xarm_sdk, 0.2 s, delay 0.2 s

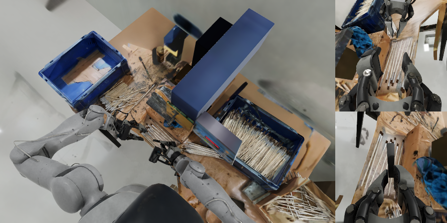R 333 207 92, 10 84 -53, 84 21 50, 10. L 293 298 129, 43 -86 -27, -84 -28 -47, 36. Camera 180 28 1205, 25 23 -94, 69 -72 0
right.set_servo_cartesian([332.7, 206.8, 91.7, 136.6, -43.1, 137.3])
right.set_gripper_position(69)
left.set_servo_cartesian([292.6, 298.0, 129.4, -119.6, -57.5, -127.7])
left.set_gripper_position(257)

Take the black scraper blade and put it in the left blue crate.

right.set_servo_cartesian([330.7, 206.9, 89.1, 136.9, -43.1, 137.4])
right.set_gripper_position(0)
left.set_servo_cartesian([296.8, 269.6, 113.5, -117.1, -55.7, -133.2])
left.set_gripper_position(256)
